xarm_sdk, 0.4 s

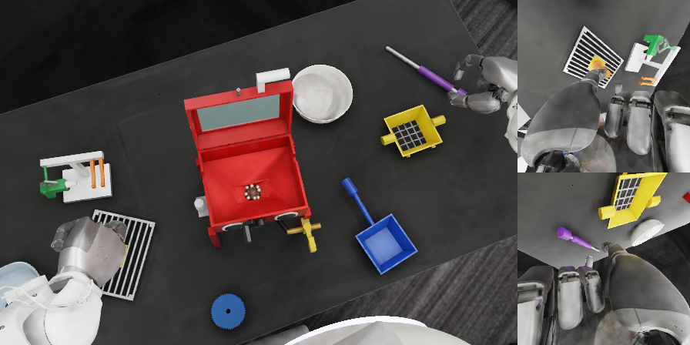R 517 -473 77, 35 30 -89, -69 72 -3, 31, tips -51 -75 198, -47 -111 198, -24 -75 100, -4 -78 94, 14 -85 84. L 465 251 115, 45 29 -84, 72 -68 15, 32, tips -47 77 198, -46 117 198, -22 76 100, -2 78 94, 15 87 84. Camera 225 53 964, 29 -11 -95, -37 -93 0
right.set_servo_cartesian([516.9, -473.3, 77.1, -177.9, 27.3, -135.4])
right.set_gripper_position(273)
right.move_thumb(-51.4, -74.8, 198.4)
right.move_index(-46.6, -110.7, 197.7)
right.move_middle(-24.3, -75.5, 99.8)
right.move_ring(-4.3, -77.9, 93.7)
right.move_little(14.3, -85.3, 84.1)
left.set_servo_cartesian([464.7, 251.3, 114.8, 169.9, -31.0, 52.1])
left.set_gripper_position(281)
left.move_thumb(-47.2, 76.5, 197.7)
left.move_index(-46.3, 117.2, 197.8)
left.move_middle(-22.2, 76.1, 99.9)
left.move_ring(-2.3, 78.2, 93.9)
left.move_little(14.7, 87.2, 84.1)

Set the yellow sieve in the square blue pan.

right.set_servo_cartesian([486.5, -323.2, 53.9, -188.1, 9.0, -98.5])
right.set_gripper_position(285)
right.move_thumb(-51.4, -74.9, 198.4)
right.move_index(-46.4, -110.2, 197.6)
right.move_little(14.3, -85.3, 84.0)
left.set_servo_cartesian([464.7, 251.4, 114.7, 169.8, -31.0, 52.2])
left.set_gripper_position(306)
left.move_thumb(-46.9, 77.0, 197.5)
left.move_index(-46.1, 116.7, 197.6)
